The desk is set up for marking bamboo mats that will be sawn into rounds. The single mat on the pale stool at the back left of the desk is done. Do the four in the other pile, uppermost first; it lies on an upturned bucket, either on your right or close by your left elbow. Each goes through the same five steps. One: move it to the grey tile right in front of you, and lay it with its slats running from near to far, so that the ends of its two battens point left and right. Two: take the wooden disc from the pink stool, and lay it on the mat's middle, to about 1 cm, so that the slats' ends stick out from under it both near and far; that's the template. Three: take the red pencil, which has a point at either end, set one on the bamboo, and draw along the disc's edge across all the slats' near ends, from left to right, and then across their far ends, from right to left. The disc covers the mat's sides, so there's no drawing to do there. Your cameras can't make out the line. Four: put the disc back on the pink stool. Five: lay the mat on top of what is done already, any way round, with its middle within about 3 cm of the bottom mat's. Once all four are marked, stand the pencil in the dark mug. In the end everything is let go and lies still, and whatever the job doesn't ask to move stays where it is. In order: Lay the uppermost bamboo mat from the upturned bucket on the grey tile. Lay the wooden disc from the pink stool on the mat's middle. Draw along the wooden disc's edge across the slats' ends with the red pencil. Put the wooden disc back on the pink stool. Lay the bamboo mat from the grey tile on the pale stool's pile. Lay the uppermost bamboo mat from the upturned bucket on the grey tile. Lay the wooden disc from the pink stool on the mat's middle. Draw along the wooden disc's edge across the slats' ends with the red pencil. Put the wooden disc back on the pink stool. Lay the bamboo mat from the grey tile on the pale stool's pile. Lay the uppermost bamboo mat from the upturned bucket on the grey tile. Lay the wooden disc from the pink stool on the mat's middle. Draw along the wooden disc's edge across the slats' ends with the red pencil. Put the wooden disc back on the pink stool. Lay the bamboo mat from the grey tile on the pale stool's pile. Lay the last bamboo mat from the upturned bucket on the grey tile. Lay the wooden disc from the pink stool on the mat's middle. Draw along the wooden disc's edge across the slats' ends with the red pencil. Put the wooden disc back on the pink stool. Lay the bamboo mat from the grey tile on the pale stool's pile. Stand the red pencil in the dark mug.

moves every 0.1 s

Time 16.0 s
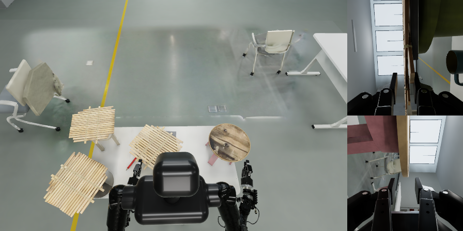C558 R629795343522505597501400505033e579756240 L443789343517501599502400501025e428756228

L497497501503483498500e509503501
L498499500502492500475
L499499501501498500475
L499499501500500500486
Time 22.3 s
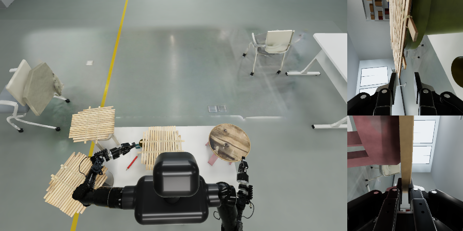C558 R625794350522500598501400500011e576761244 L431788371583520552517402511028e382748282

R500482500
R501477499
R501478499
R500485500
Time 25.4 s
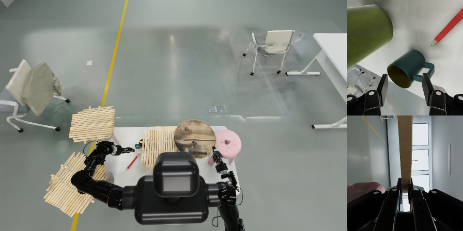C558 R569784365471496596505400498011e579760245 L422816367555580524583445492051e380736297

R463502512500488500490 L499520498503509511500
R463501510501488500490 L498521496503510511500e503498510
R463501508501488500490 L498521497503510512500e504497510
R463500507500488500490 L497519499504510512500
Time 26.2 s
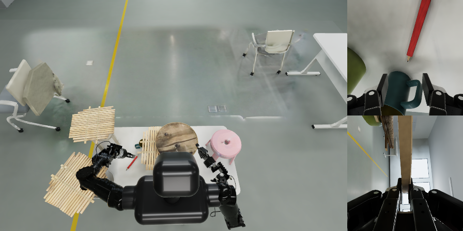C558 R541784370444496583505400499011e581765256 L419832364534592520590474465051e383738301

R463497503500489499490 L499521496504509510500
R477497502500493499490 L501514496502506506500
R480497501500494499490 L502512496501505505500
R478498501500493499490 L500512497502505506500
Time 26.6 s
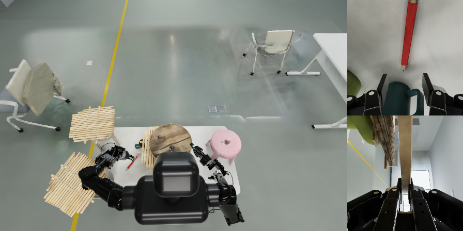C558 R529783370434498575503400500011e581767261 L418839363524595521588487454051e385741303

R476498501500493499490 L501512497502505506500
R483499502500495499490 L501510496502504504500
R486499501500496500490 L502509497501504503500
R487500501500496500490 L500508497501503504500
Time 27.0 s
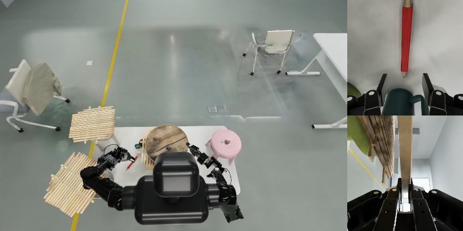C558 R524783371430499571502400500011e581768264 L419842362521595521586493449051e386742303

R488501500499497499490e503500507 L500507499501502503500
R489500500500497499490 L501506498501503502500
R491499500 L500507497501503503500
R491500501500497499490 L500506497500502503500
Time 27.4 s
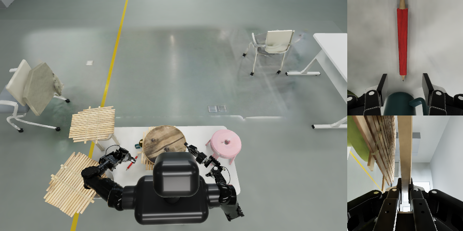C558 R520783371427500568500400500011e582768266 L418845362517596523584498445051e387743303

R491500501499497500490 L502506497500502502500
R494499500 L501504499
R496500499 L500502500
R497501499 L499501499
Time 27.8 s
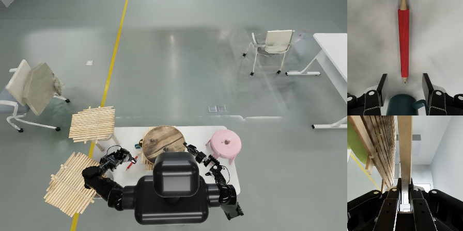C558 R518783371426500567500400500011e582768267 L419846361516596523583499444051e387744304

R497501499 L499501499
R497501499
R497501499
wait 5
R501506500
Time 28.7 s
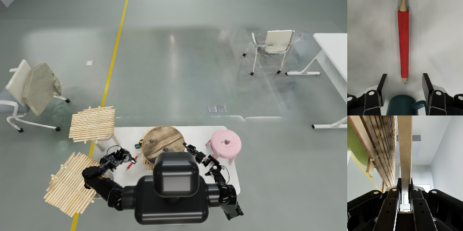C558 R518783371426500567501400501011e582769267 L419846361516596523583499444051e387744304

R501512500500501499490
R501513500
R500510501
R500510501
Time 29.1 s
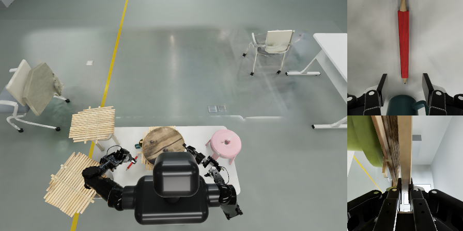C558 R518787371426500567500400500011e581769268 L419846361516596523583499444051e387744304

R500512501
R501509501500500500514
R501505500500500499514
R501502500500500499512
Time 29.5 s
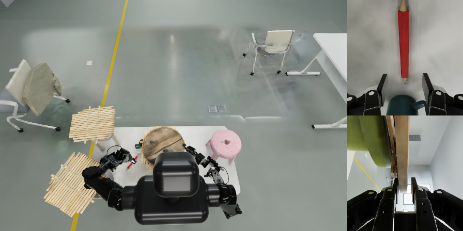C558 R518789371426499567501400500022e581770269 L419846361516596523583499444051e387744304

R501502500
R502503500
R502504500
R501503500
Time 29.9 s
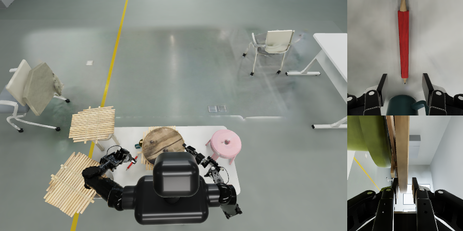C558 R518789371426499567501400500024e581769269 L419846361516596523583499444051e387744304

R507502500
R513500500
R517500500
R516501499
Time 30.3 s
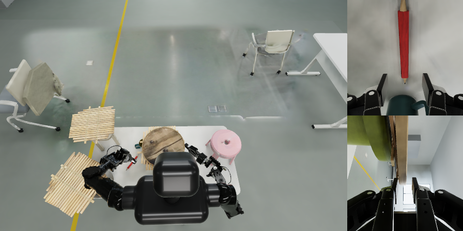C558 R522789371426499567500400500024e583768269 L419846361516596523583499444051e387744304

R509496499
R502490499
R494491499
R491497499
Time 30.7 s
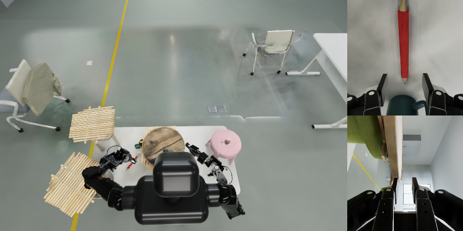C558 R523786371426500567500400500024e584768268 L419846361516596523583499444051e387744304

R489501499
R489501500
R504499500
R519497500
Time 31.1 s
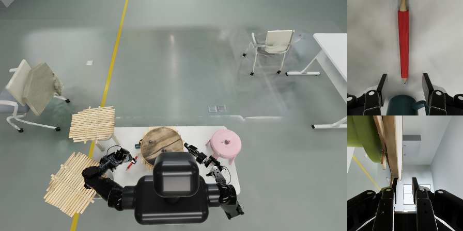C558 R522786371426499567501400500024e584768268 L419846361516596523583499444051e387744304

R531498500499501498500
R533501499496500497500
R534499499496500496500e526484499
R533499500496500495500e525483500
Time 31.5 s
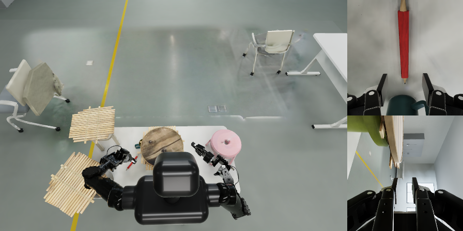C558 R535785372426504568498400504024e591764268 L419846361516596523583499444051e387744304

R522500499498500496500
R518500499498499497507
R518500498498499498507
R520500500498500497500
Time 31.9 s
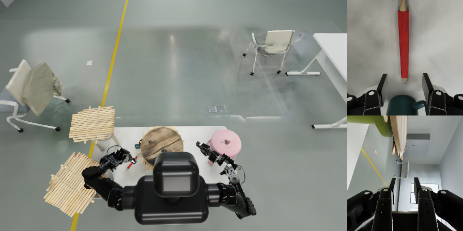C558 R542784372426508567494400506029e596760268 L419846361516596523583499444051e387744304

R515500499
R512500499498500498500
R510500499
R509500499
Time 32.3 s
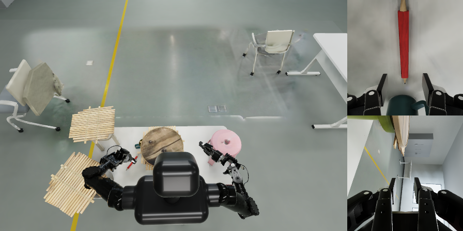C558 R547784372426511567492401508030e599757268 L419846361516596523583499444051e387744304

R508500499499500499500e509491501
R508500500e510490501
R508501499499500498500
R507501500
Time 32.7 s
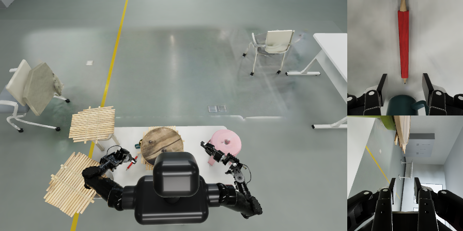C558 R550784372427513567490401509030e601755269 L419846361516596523583499444051e387744304

R504501500
R502501500
hold
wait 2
L501511503
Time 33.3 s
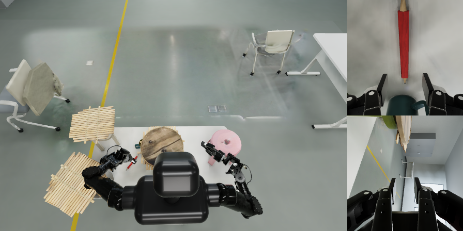C558 R550784372427514567490401509030e602754269 L418847362516596523583500444051e388744304

L503521505
L507522504
L508519503
L505514502
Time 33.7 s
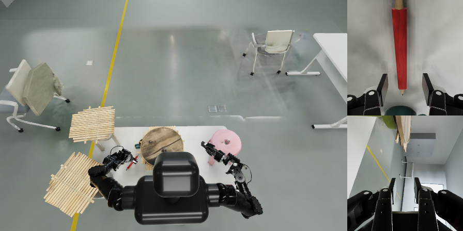C558 R550784372427514567490401509030e602754269 L419854363515596523583500445051e392749306

L504509501
L503504501500500500460
L502501500500500500460
L501500500500500500461
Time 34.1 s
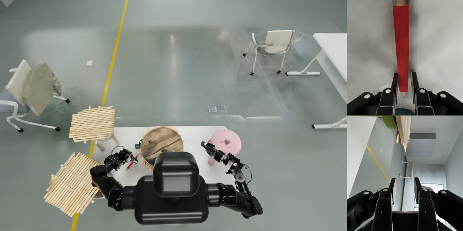C558 R550784372427514567490401509030e602754269 L420856364515596523583500445017e394750307

L500499498500500500479
L500499499500500500488
L500499499500500500488
L500499500500500500488
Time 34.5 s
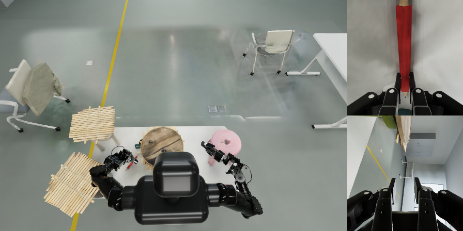C558 R550784372427514567490401509030e602754269 L420855363515596523583500445014e393750307

L500489500
L500478500
L499472503
L498472504
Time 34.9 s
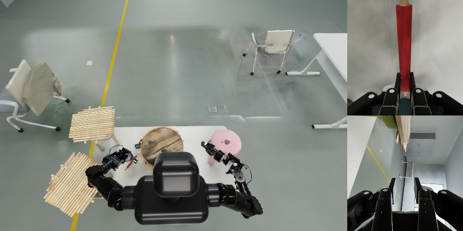C558 R550784372427514567490401509030e602754269 L421849363515596522583499445014e390747306

L499483503
L499493503
L500498501
L501498501
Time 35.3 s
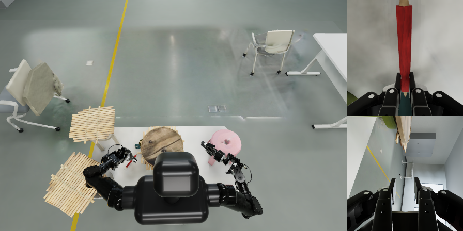C558 R550784372427514567490401509030e602754269 L420845363515596522583500445014e388744305

L501498501
L501498502
L500499502
hold
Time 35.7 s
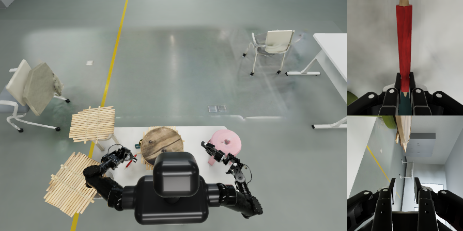C558 R550784372427514567490401509030e602754269 L420845363515596523583500445014e388744305

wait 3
R498498500499498498500 L500495497499495496490
R496497500499496496500 L499491493497490492490
R495495500500495495494 L497490488495486490490
R494495500500495495494 L498489486494485490490
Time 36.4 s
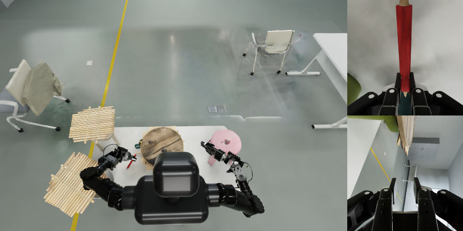C558 R549783372424518563485402510027e604752270 L421840362524595522590487458014e385743302

R494495500500495495491 L499489486494485490490
R493495501500495495494e511488510 L500489487494485490490
R494495501500495495493e511487511 L501488487494485490490
R496495501500495494495 L502488487493485489490
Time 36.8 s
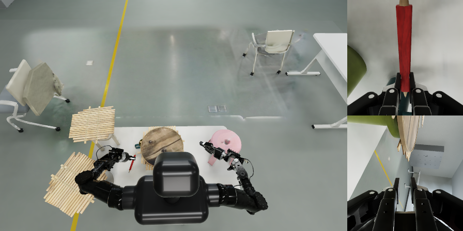C558 R547782372422523558479403509019e607749273 L423835359533592522593472477014e382741297

R495495500500495495493 L502488487492485489490
R493495500500495495495 L502487488492486490490
R493495500500495495494 L503486489492486490490
R493495500500495495500e509487512 L503485489492486490490
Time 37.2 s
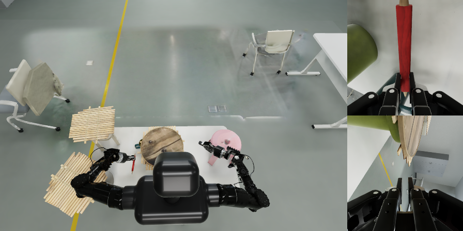C558 R545780372420529552471405508010e609746277 L425828356545587521588453504014e380738292

R494496500500495495495e509485512 L504484489491487490490
R496494501501495494500 L503484489491487490490
R496494501501495494500 L503483490491487489490
R494495500500495495500 L502483489490487489490
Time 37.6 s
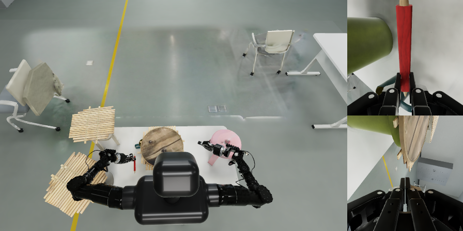C558 R543778371419535547463407506003e611741281 L428820353555581520576441527014e377735288

R494495500500495495496 L502482490489488490490
R494495499500495495500e506487511 L503481490489489490490
R494495500500495495500e506485512 L503479491490489489490
R496494501501495494500 L503479491489489489490e495482497
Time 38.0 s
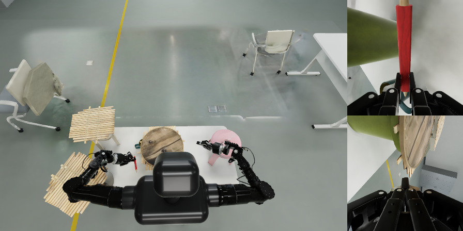C558 R541777371418540542458409505000e613738284 L429812350564574520561435545014e376731286

R495494501501495494500 L502478490489489488490e496481497
R494495499501495495500 L503475493491490488490
R494494499501496495500 L503476492491490488490
R494495499500496495500e504486511 L504478489490490488490
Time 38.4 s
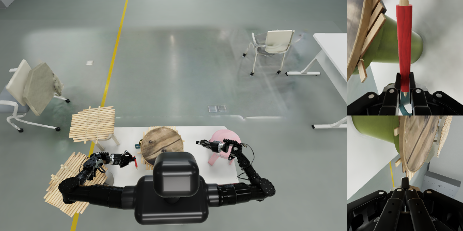C558 R539776370419547536451413501000e614735288 L432800348575562522537433564014e374724284

R494495499500495495500e504485512 L504479488489490487490
R497492502502495494500 L504479489490491487490
R496493500501495494500 L505479490490491487490
R494494499501495495500 L506479490490490487490
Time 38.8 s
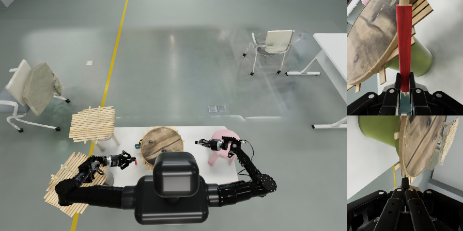C558 R537774370421552531444417498000e614731292 L434791345583549526513437577014e374719281

R494494499501495495500 L506479491491490487490
R494495499501496495500e501488511 L506479491491491486490
R494494499501496495500e501486511 L508480493490491485490
R496492501501496494500 L509482493490491486490
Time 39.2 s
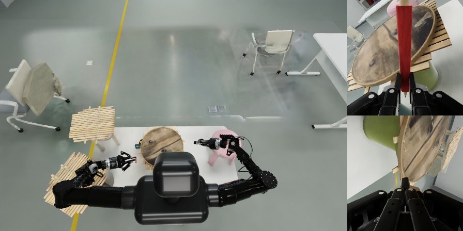C558 R535772369423558526439421494000e614727296 L437781344588534533489447584014e373715279

R495493500501495494500 L511483494491492485490
R495494499502495495500 L510485495492493486490
R495495499501497497500 L507492495494496491490
R495497499500498498500 L507493496495497492490
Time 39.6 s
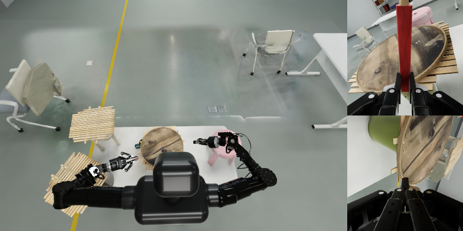C558 R534770369425562523434425491000e614725299 L440775343589522539472458586014e373714278

R496497499501497498500e500490506 L508493497495497491490
R496497499501497498500e500489506 L508493496496497492490
R499495502502499497500 L507495497496497493490
R499497501 L504497497497498495490
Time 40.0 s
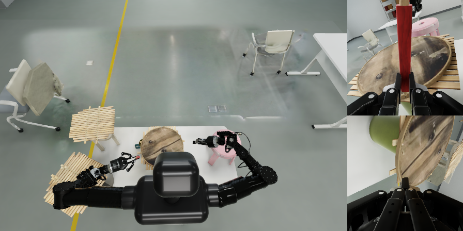C558 R533769368426564522433427488000e614723301 L443773343589514543464465587014e373715278

R498498500500498498500 L504502497498499496490
R498498500500498497500 L505505498498499496490e500513496
R496497500501498497500 L506506499498499496490e500516495
R496497499501498498500 L504509496496498496490
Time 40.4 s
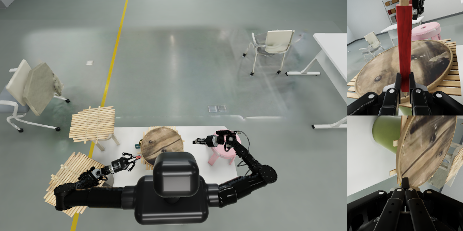C558 R533769368428567520430429487000e613722302 L444773343589511544462468586014e373719277

R497498500e500492504 L503506497497499497490
R498499500e500492503 L501502499
R500497503 L500501498
R500499502 L500501498
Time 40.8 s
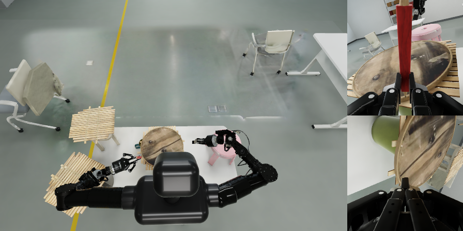C558 R532768368428567520430430486000e613720303 L445774343589509544460470587014e373720277

L500501498
L500502498
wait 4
R490503503500498499500
R480505506500496499500
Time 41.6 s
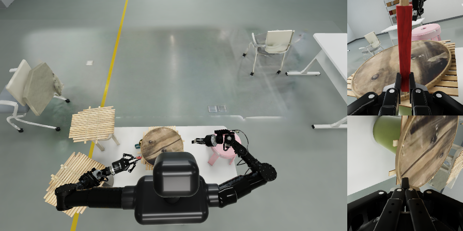C558 R531769368429568519429431485000e613720304 L445775343589509544460471587014e373720277

R471506509500495500500
R468507510499494500500
R466507510499494500500e480502531
R465506510500494500500e479498530
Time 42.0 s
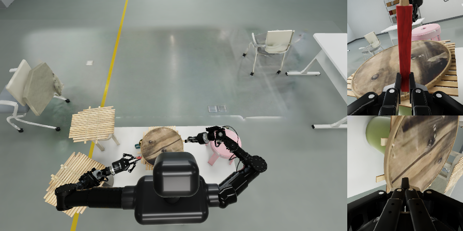C558 R519774372429569513430431481000e605725316 L445775343589509544460471587014e373720277

R467503513502494499500
R466505511501494500500
R465508509500494500500 L500501501
R466509509499494499500e472497526 L500503501e500507495
